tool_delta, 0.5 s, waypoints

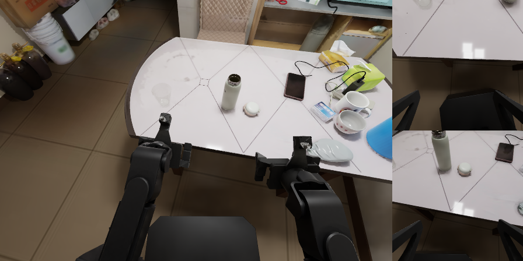R 215 444 180, 0 58 82, 100 -1 1, 99. L -85 496 227, 9 83 55, 99 0 -16, 99. Base. Camera 633, 0 86 51, 100 1 0

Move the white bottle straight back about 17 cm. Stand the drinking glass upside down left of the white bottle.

R500500500500500500500 L500500500 B525499508
